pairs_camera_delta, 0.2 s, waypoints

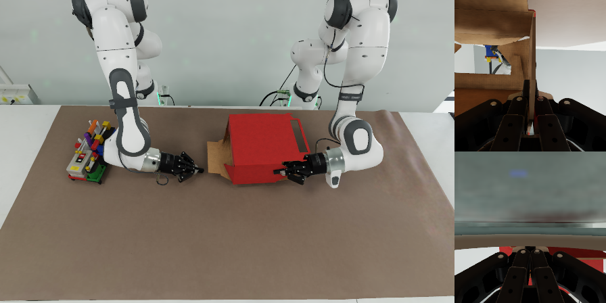R -103 73 1032, 89 22 39, -6 -80 60, 0. L 173 68 938, -98 18 9, 10 81 -57, 4. Camera 891, 4 -60 -80

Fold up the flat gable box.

R: position x=+11 y=-1 z=+1 rotation rx=+0.5 ry=-0.1 rz=+0.1 grip=-1 | L: position x=+0 y=+1 z=-1 rotation rx=+0.0 ry=-0.8 rz=+0.0 grip=-4
